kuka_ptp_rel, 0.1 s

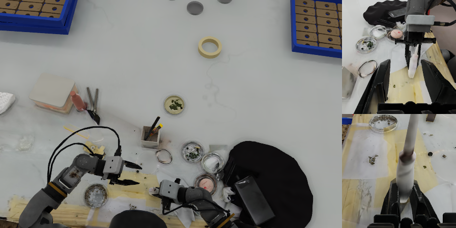R joints -14 -36 36 -18 13 20 46, 195 9 35, 8 83 -55, 99 -10 -1, 12. L joints -27 70 -30 -13 -49 7 -63, 224 68 137, -1 -93 -37, -100 1 0, 41. Camera 39 -40 1030, 42 2 -91, 11 -99 2

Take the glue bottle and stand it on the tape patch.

R: PTP_REL {A1 0.04, A2 0.12, A3 0.13, A4 0.46, A5 -0.17, A6 -0.47, A7 -0.02}
R: GRIP(6.6)
L: GRIP(41.6)
